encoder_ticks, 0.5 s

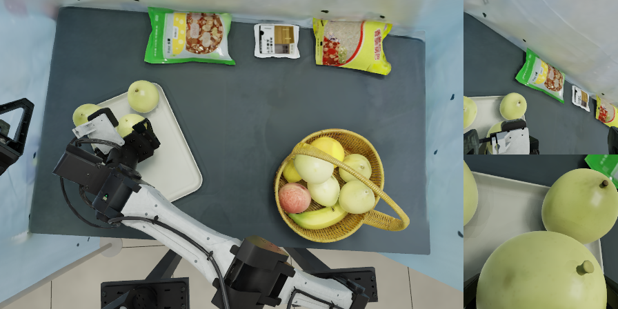R joints 59 148 133 -45 35 19, 396 234 70, 70 4 -71, 37 -88 31, 77. L joints 30 81 87 -50 39 -14, 368 316 332, 80 -27 -53, 13 -79 60, 92. Camera 268 24 711, 10 -3 -99, -5 -100 2
2716,3735,3558,1540,2451,2270,77,2384,2967,3040,1482,2494,1884,92

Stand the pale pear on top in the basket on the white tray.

2729,3754,3582,1587,2502,2255,71,2384,2967,3040,1482,2494,1884,93
